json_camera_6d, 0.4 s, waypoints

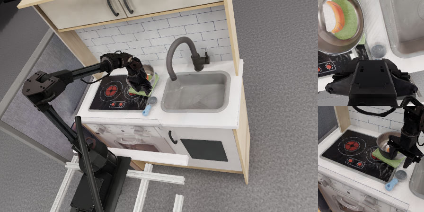R -58 -58 877, 28 55 79, 83 28 -49, 37. Camera 764, -34 -55 -76
{"arm": {"position": [-0.058, -0.058, 0.877], "rotation": [0.489, -0.789, 0.372, 0.827, 0.283, -0.486], "gripper": 0.037}}

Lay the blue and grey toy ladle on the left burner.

{"arm": {"position": [-0.059, -0.016, 0.880], "rotation": [0.506, -0.789, 0.347, 0.793, 0.268, -0.546], "gripper": 0.039}}
